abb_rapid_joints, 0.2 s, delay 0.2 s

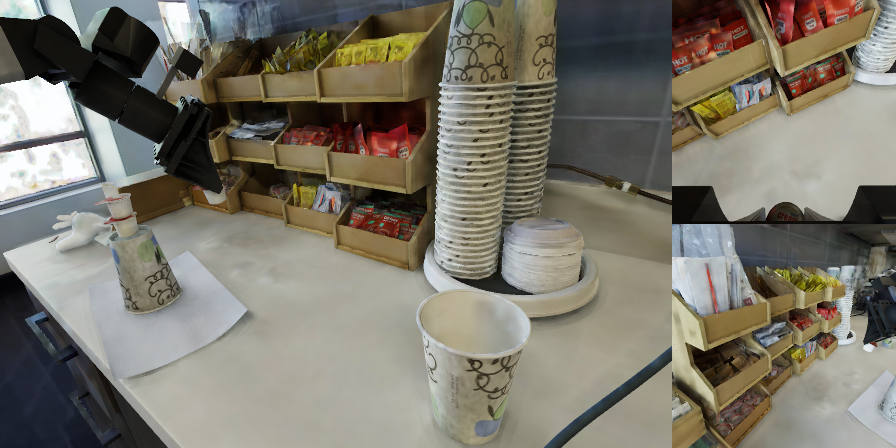R joints 6 108 114 -50 20 25, 488 13 169, 71 -27 -65, -43 -90 -10, 33. Camera 206 -502 320, 67 63 -39, 66 -75 -10
MoveAbsJ [6.3,108.4,114.1,-49.6,20.1,25.4], vmax, fine, tool0;
g_MoveTo 32.6;

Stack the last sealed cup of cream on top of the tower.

MoveAbsJ [11.4,95.5,112.9,-58.2,16.3,19.1], vmax, fine, tool0;
g_MoveTo 31.2;
